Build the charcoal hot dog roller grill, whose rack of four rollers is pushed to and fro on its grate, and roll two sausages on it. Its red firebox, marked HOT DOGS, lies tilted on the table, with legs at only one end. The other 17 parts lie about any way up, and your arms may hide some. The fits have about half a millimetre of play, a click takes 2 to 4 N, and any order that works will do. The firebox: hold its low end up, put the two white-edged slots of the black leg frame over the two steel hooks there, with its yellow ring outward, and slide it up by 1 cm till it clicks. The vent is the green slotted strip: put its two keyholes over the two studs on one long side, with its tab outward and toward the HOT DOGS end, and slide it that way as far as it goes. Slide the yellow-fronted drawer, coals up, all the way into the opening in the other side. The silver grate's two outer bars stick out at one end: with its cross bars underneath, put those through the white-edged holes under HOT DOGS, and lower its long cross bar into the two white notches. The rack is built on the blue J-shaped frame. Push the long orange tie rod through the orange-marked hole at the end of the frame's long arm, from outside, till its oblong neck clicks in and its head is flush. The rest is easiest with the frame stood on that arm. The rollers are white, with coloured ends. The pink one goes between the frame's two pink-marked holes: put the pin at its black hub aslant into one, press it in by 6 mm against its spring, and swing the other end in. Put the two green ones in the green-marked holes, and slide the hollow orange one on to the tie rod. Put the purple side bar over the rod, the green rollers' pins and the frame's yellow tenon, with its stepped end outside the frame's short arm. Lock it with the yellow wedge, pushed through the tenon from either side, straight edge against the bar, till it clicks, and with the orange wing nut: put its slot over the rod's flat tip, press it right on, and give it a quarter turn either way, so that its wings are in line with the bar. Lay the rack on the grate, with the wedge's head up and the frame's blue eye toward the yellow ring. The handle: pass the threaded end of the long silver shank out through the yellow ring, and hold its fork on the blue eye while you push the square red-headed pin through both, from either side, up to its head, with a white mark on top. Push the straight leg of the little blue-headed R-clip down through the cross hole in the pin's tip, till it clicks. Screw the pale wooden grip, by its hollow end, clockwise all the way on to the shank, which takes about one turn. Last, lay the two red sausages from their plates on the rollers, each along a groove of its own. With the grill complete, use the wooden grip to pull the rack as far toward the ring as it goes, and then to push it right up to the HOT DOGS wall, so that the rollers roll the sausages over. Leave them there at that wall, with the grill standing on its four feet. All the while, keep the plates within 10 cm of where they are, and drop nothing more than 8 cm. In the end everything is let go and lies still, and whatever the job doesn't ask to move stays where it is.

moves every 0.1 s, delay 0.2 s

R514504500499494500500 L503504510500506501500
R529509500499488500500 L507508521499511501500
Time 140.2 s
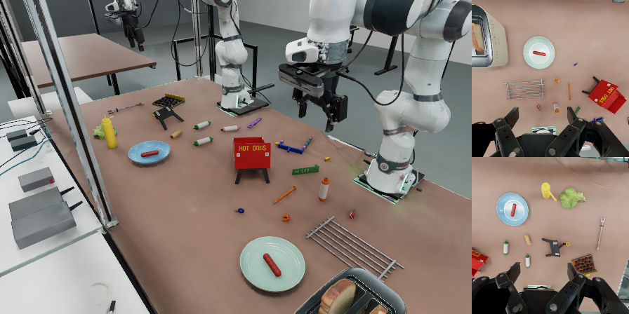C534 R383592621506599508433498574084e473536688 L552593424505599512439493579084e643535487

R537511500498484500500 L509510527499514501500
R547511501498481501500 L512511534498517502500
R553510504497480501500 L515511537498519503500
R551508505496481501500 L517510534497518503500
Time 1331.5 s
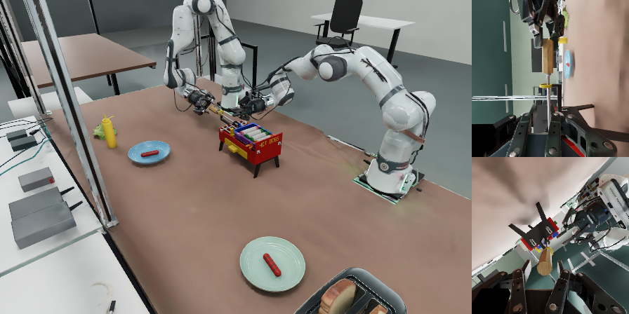C534 R470664615560501420565441548050e451546684 L497663598419500441500600500024e610591561

R502503497483503524500
R502503497483503524500
R502503497482503525500
R502502497482503525500
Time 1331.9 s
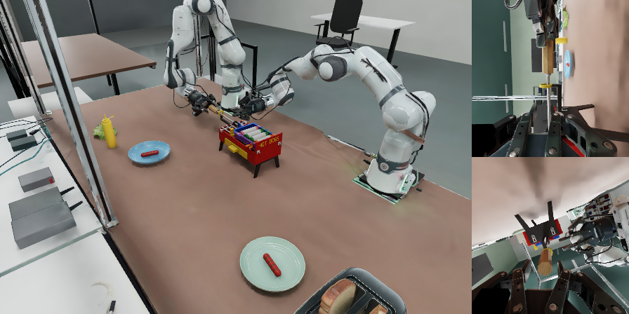C534 R470664615560500420576467556050e451546684 L497663598419500441500600500024e610591561

R502502497482503524500
R502502497483503524500
R502502497483503524500
R502501496482502524500
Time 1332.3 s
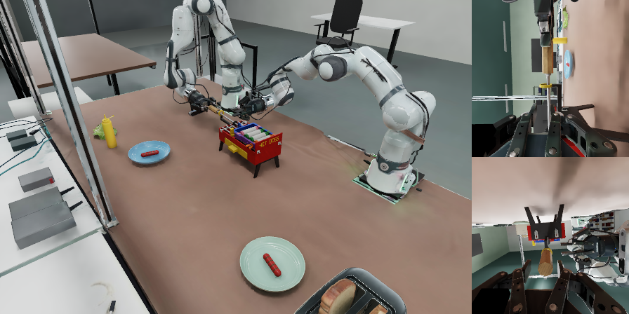C534 R470664615560500420580495559050e450546685 L497663598419500441500600500024e610591561

R502501496482502524500
R502501496482502524500
R502501497482502524500
R501501497482503524500
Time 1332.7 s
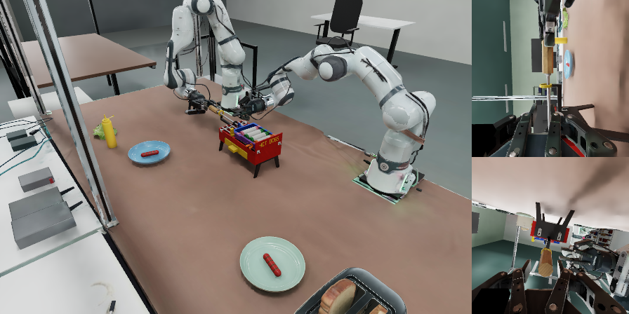C534 R470664615560500420578523558050e450546685 L497663598419500441500600500024e610591561

R501501497482503524500
R501501497482502524500
R502501496482502524500
R502500496482502524500
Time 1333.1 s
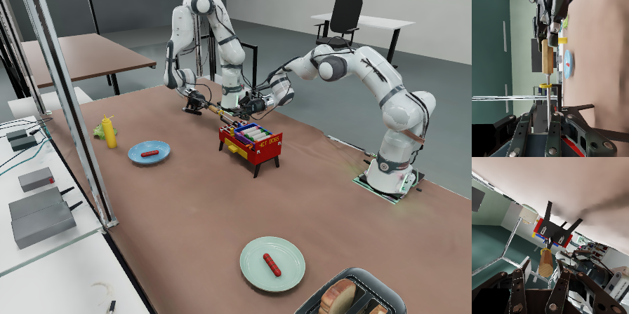C534 R470664615559500420570550552050e450547685 L497663598419500441500600500024e610591561

R502500496481502524500
R502500497481502524500
R502500497481502524500
R501500497482502523500
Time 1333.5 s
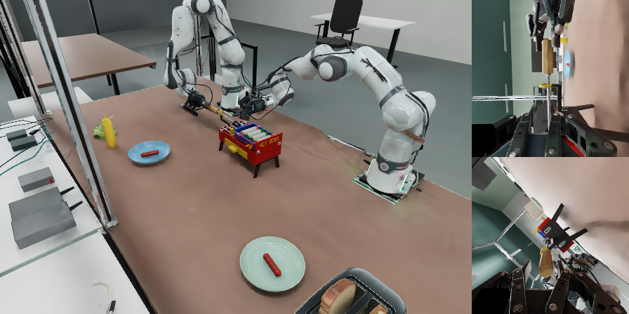C534 R470664615560500420555572541050e450547685 L497663598419500441500600500024e610591561

R501500497483502522500
R501499496486501518500
R502499496488501515500
R502499496492501510500
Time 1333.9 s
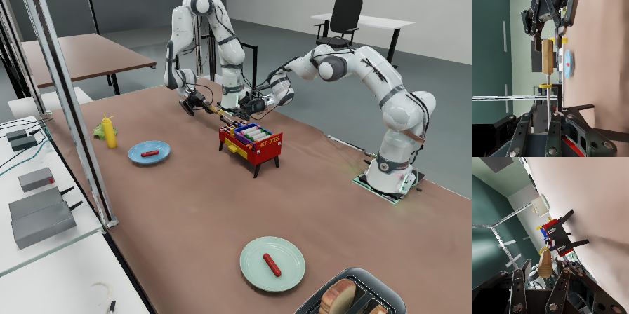C534 R470664615559500420538588528050e449547685 L497663598419500441500600500024e610591561

R501499497494501506500
R501500497496501504500
R501500497497501503500
R501500497497501503500
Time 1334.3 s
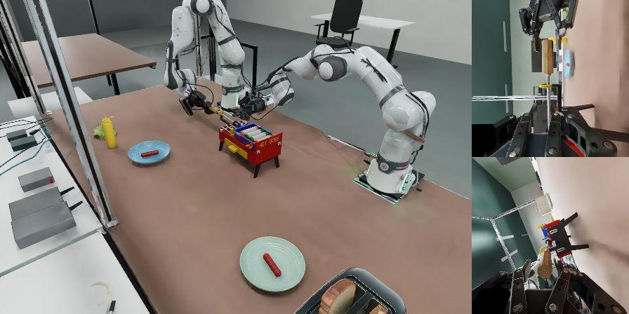C534 R470664615560500420530593522050e449547685 L497663598419500441500600500024e610591561

R501500497497501502500
R501500497497501502500
R501500497497501502500
R501500497497501502500
R501499497497501502500
R501500497498501502500
R500500498
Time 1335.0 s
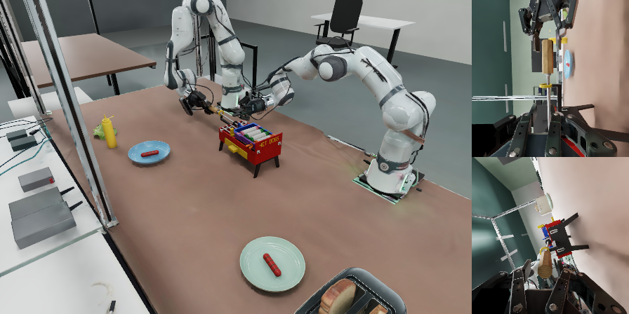C534 R470664614560500420529593521050e449547685 L497663598419500441500600500024e610591561

R499500498
R499500498
R499500498
R500500498
R500500498
hold
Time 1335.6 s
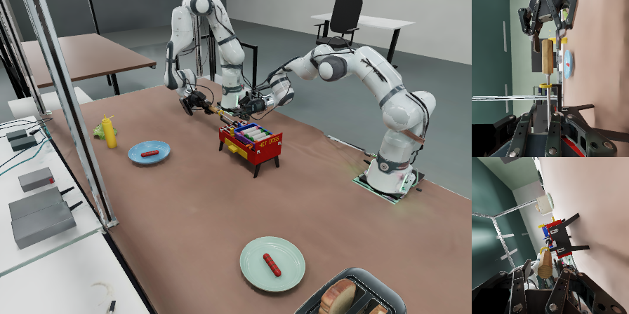C534 R470664614560499420529594520050e449547685 L497663598419500441500600500024e610591561

hold
hold
hold
hold
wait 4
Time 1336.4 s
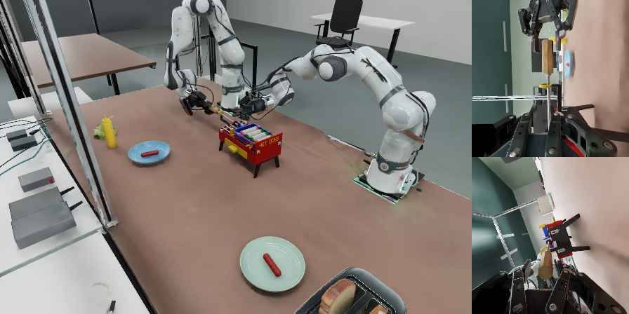C534 R470664614559499419528594520050e449547685 L497663598419500441500600500024e610591561

hold
hold
R501501501500501500460
R501501501500501500460
R501500501500500500460
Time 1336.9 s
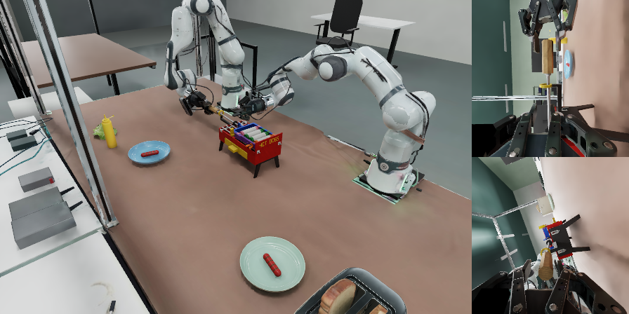C534 R470664614559499419528594520049e449547685 L497663598419500441500600500024e610591561

R501500501500500500467
R501500501500500500475
R501500501500500500475
R501500501500500500475
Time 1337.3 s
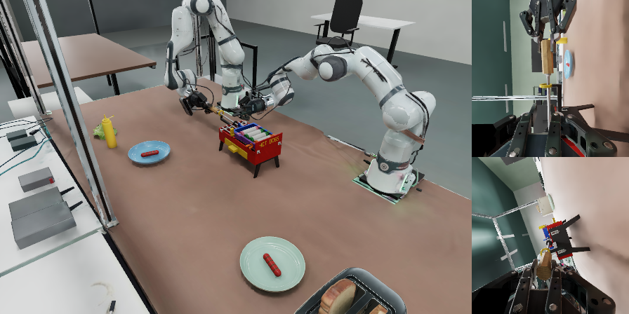C534 R470664614559499419528594519025e449547685 L497663598419500441500600500024e610591561

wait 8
R500500500504500494490
R500499500509500489490
R500499500513500484490
R500499500515500481490
R500499500515500480490
R499499500516500480490
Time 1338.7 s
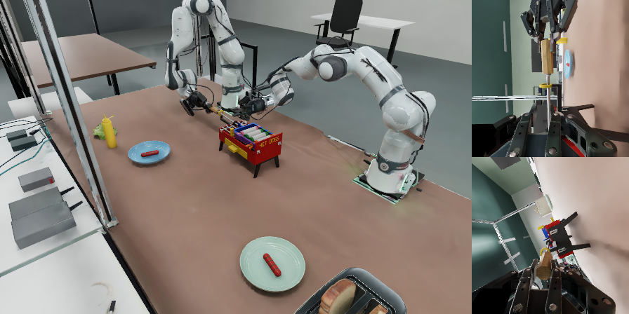C534 R470664614558499419537589525025e449547685 L497663598419500441500600500024e610591561

R499499500516500480490
R499499499516500480490
R498499499516500480490
R498499499516500480490
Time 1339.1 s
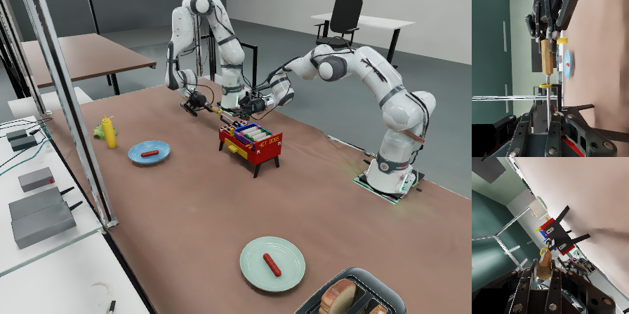C534 R471664614558499418553576537025e449547685 L497663598419500441500600500024e610591561

R498499499516500480490
R498499499516500480490
R498498499516499481490
R499498499515499482490
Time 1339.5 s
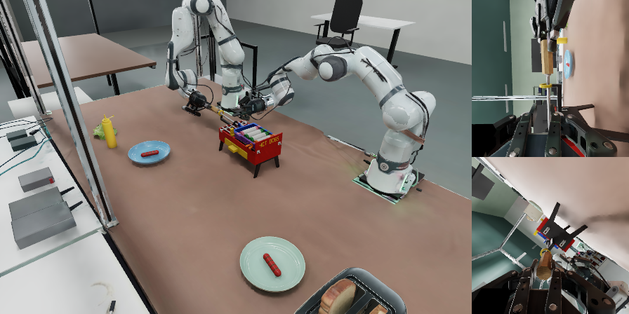C534 R471665614557499418567559546025e449547685 L497663598419500441500600500024e610591561

R499498499513499485490
R499498499511499488490
R499498499508499492490
R499498499505499496490
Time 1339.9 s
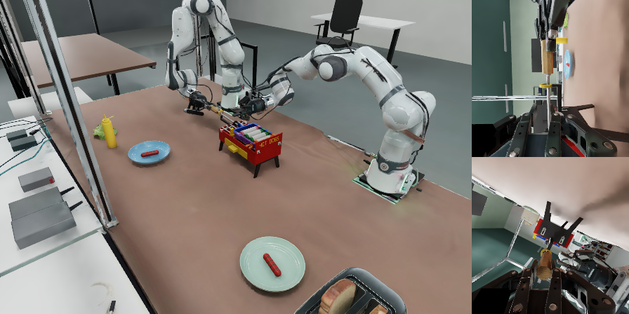C534 R471665614557499418575541552025e449547685 L497663598419500441500600500024e610591561

R499498499504499497490
R499498499504499498490
R499498499504499498490
R499498499503499498490
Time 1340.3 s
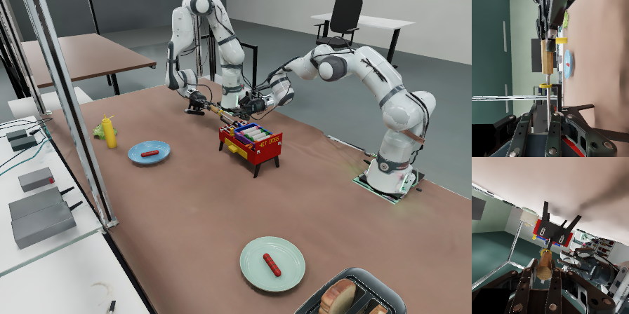C534 R471665614557499418576537553025e449547685 L497663598419500441500600500024e610591561

R499498499503499499490
R499498499503499499490
R499498499503499499490
R499498499503499499490
R499498499503499499490
R499498499503499499490
R499498499
R499498499
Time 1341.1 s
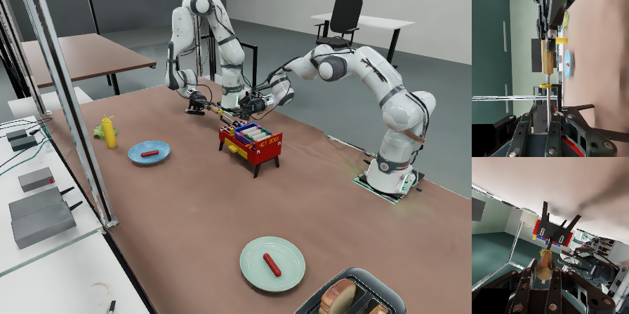C534 R471665614557499418577535553025e449547685 L497663598419500441500600500024e610591561

R499498499
R499498499
R499498500
R499498500
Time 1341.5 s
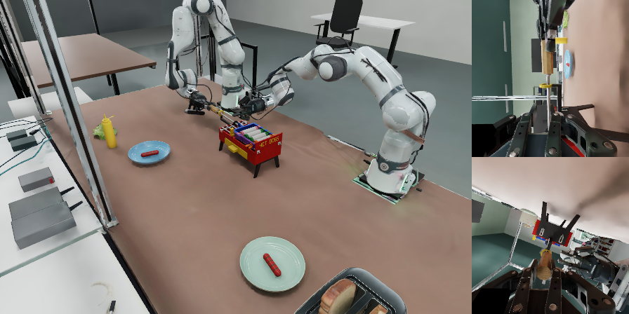C534 R471665614558500418577534554025e450547685 L497663598419500441500600500024e610591561

hold
hold
hold
hold
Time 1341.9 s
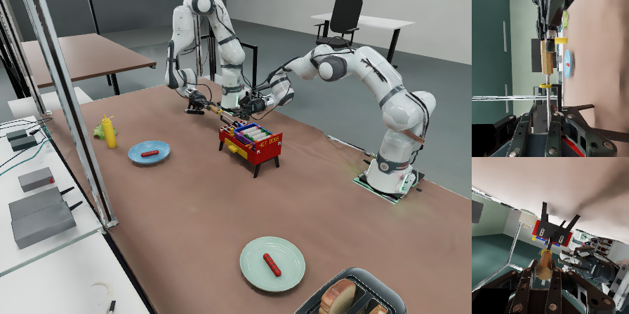C534 R470664614558501419576534555025e451546685 L497663598419500441500600500024e610591561

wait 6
R500499500504500494490
R500500500508500489490
R500500500511500484490
R500500500500500500490
R500500500500500500490
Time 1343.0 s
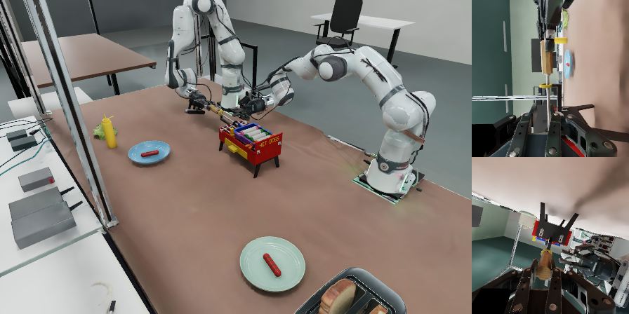C534 R470664614558501418578527556025e451546685 L497663598419500441500600500024e610591561

hold
hold
hold
L495501496
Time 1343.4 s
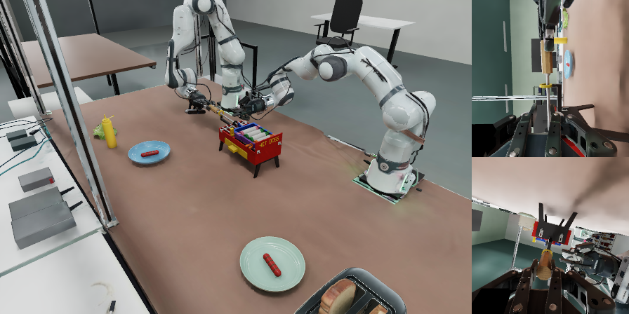C534 R470664614558501418579524556025e451546685 L497663598419500441500600500024e610591561

L489503492
L484504488
L480505485
L483505489
L485504491
L487503494
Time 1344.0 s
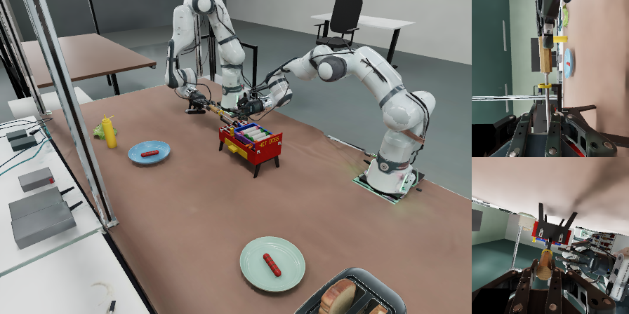C534 R470664614558501418579524556025e451546685 L494663594419500441500600499024e609591560

L490502497
L490502497
L490502497
L489502497
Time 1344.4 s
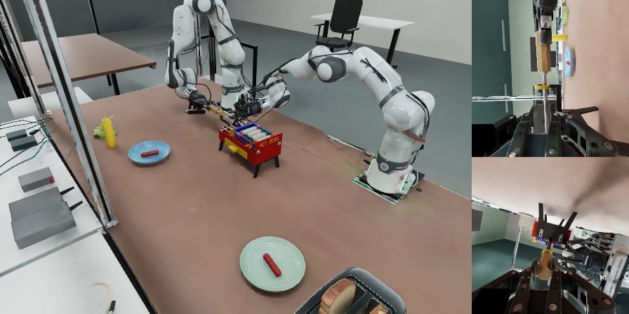C534 R470664614558501418579524556025e451546685 L491664592419500441501600499024e608592559

L488501496
L488501496
L488501497
L490501498
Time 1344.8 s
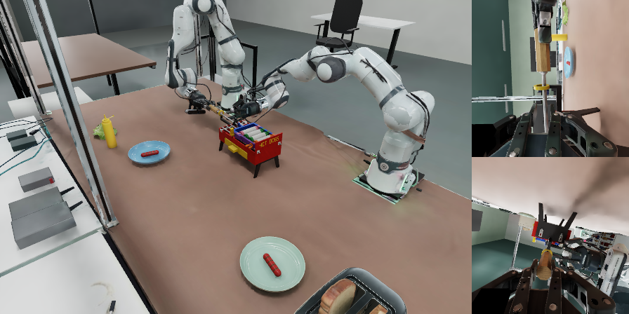C534 R470664614558501418579524556025e451546685 L490664591419500441501600499024e607592558

L491501499
L493501501
L494501502
L494501502
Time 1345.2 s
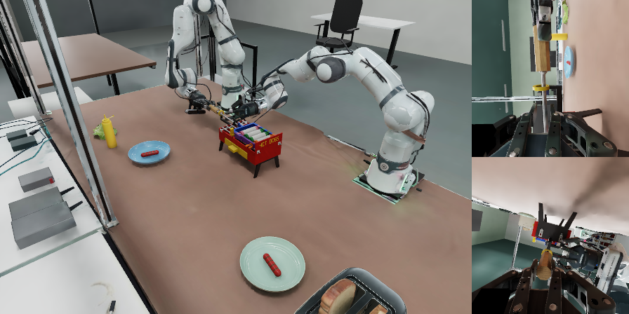C534 R470664614558501418579524556025e451546685 L488664589419500441501600499024e606592558

L494501502
L494501502
L495501501
L496501501
L497502501
L498502501
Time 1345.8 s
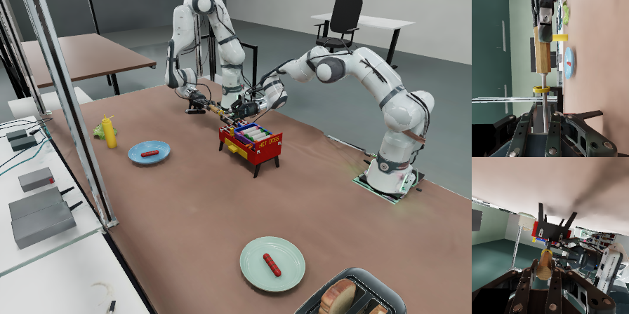C534 R470664614558501418579524556025e451546685 L487664590419500441500600499024e606592558

L498502500
L499502500
L499502500
L499502500
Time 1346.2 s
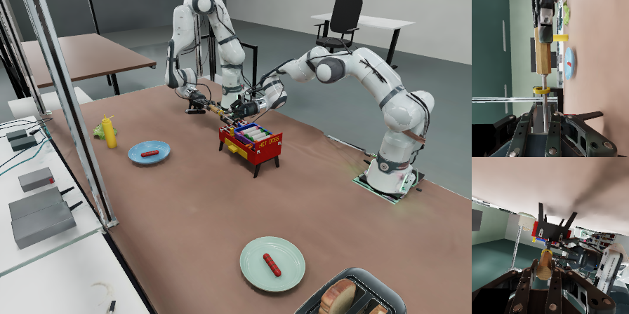C534 R470664614558501418579525556025e451546685 L487664590419500442500600500024e606592558

L499502500
L499502500
L499502500
L499502500
L499503499
L499504499
L499504499
L500504499
L500503499
L500503498
L500503498
L500503498
L500503498
L500503498
L500504498499500499476
L500504498499500499476
L500504498499500499479
L501501499500499499492
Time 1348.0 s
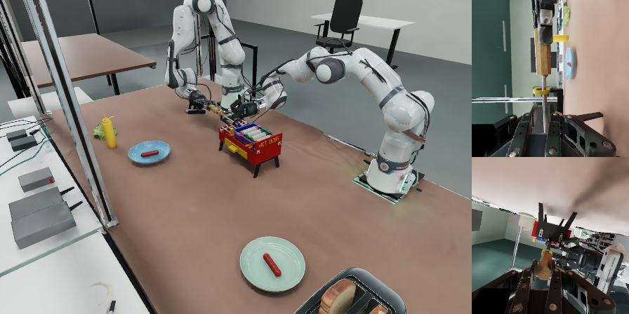C534 R470664614558501418579525556025e451546685 L487664590419500442500600500015e606593558

L502501499500499499493
L502501499500499499493
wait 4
R501499500501500497490
R501500500503500495490
R501500500504500493490
R501500500505500491490
R501500500506500490490
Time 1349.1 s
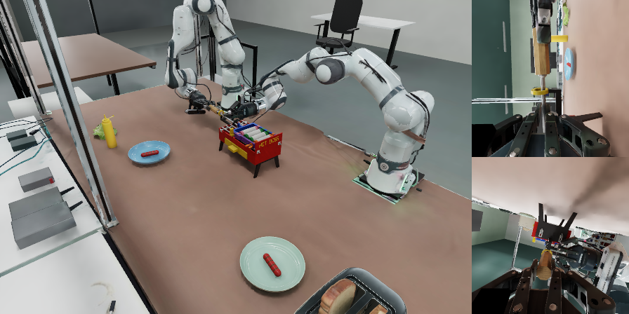C534 R470664614558501418579524556025e451546685 L486665590419500442500600499008e606593558

R501500500507500490490
R500500500500500500490
R500500500500500500490
hold
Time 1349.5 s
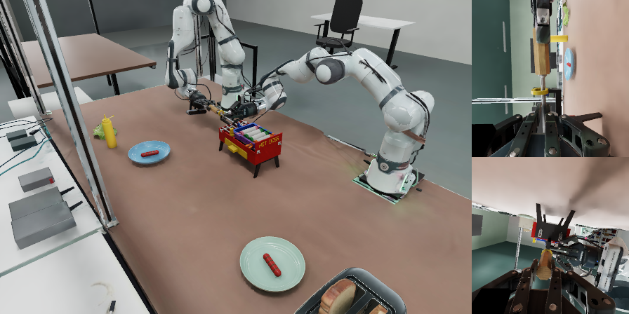C534 R470664614557501418581518556025e450546685 L486665590419500442500600499008e606593558

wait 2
R500500500499500502490 L500500500
R500500499497499505490 L500500501500500500493
R499500499497499505524 L500500501500500500515
R500500499498499504524 L500500501500500500515
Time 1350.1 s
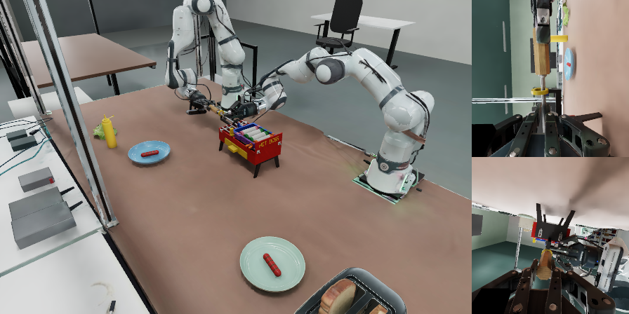C534 R470664614557501418580519556025e450546685 L486665590419500442500600499008e606593558

R500500499499499502524 L500500501500500500515
R499502500500499502515 L499500501500501500505
R499504500 L500502501
R498505501 L500502501
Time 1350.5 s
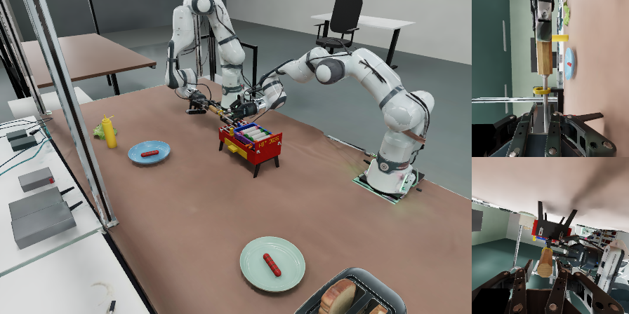C534 R471663614557499418580522556046e450546685 L486664590419500441500600500023e606593558

R498505501 L500502501
R498505501 L500502501
R498505501 L500502501
R498505501 L500502501
R498505501 L500502501
R498505501 L500502501
R499504501 L500502501
R499503500 L500502501
L500502501
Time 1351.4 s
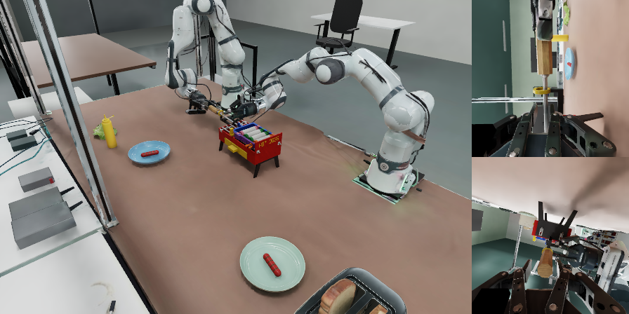C534 R470664614557500418580523556048e450546685 L486664590419500441500600500023e606593558

L500502501
L500502501
L500502501
L500502501
L500502501
L500502501
L500502501
L500502501
L500502501
L500502501
L500502501
L500502501
R493500510 L510502508
R486500519 L519502514
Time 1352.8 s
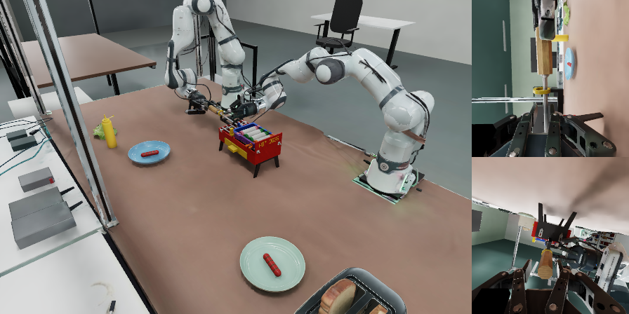C534 R470664614558501419579524557048e450546685 L486664590419500441500600500023e606593558

R477497528 L527499521
R468493533500503499500 L534496525
R464483534498504498500 L530480522
R463475533497504497500 L523463516
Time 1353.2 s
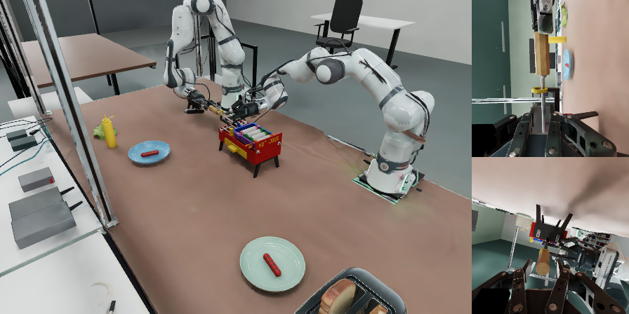C534 R468665619560503420577525559048e450546687 L489666593418502442502600500023e607593559

R469474526497503497500 L515458509499498503500
R467464531497503498500 L509440504499498502526
R465455536497502499500 L505425502499498501526
R464447545 L505412500500499501524
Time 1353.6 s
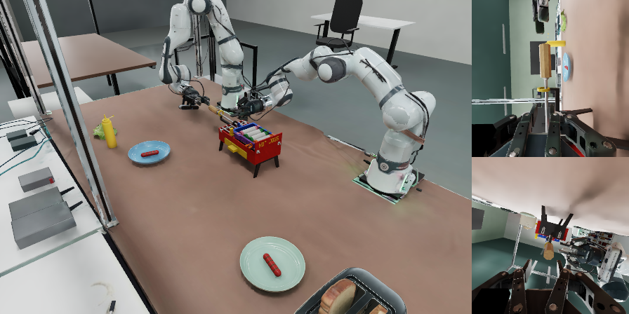C534 R459662628559500419578525557048e449546692 L495663599418501443501600500023e610592561

R472456535 L507428498500499501512
R474454538 L509427495
R480453543 L510427492
R481449551 L511421491
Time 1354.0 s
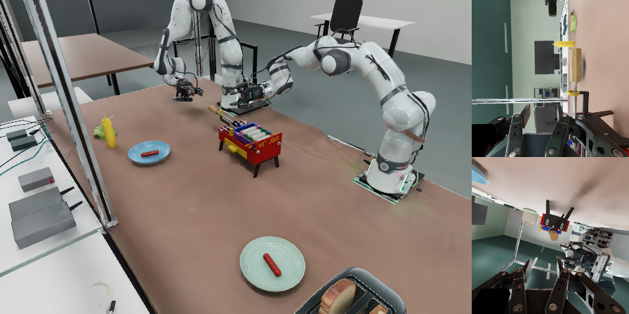C534 R449652639559499419578527556048e453542698 L494644601418501442501600500049e612583559

R482448558502502499500 L510419484500498500500
R485448560503502499500 L510420477
R490458551505500500500 L505436465503495500500
R493468541506498500500 L501453455505493499500
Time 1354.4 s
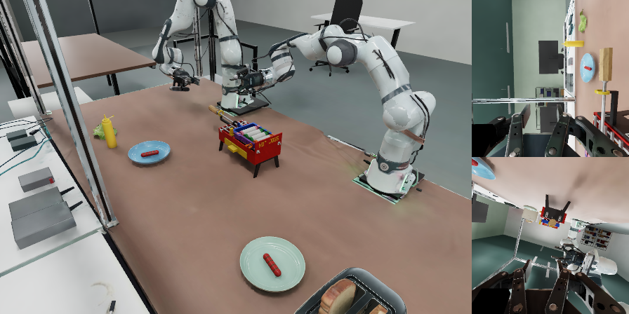C534 R444641654560499420578526557048e460539704 L494626601419501442501600500049e615574555

R496478526506497500500 L500470459505493499500
R496490513506495501500 L497483457505492499500
R495499506507493502500 L495491456506492499500
R494505502508491503500 L494494453507491500500
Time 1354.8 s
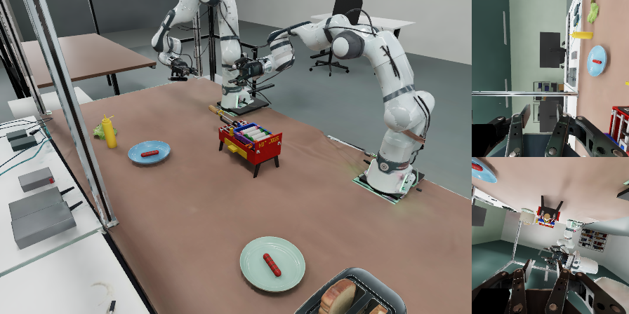C534 R441634666561506421576524561048e467536708 L492614591423504436501600505049e616566549

R495505500507492502500 L497492464506493501500
R492509496507491503500 L498491462507492502500
R490513494508490504500 L499491460508491502500
R488518493509488505500 L498491455509490502500
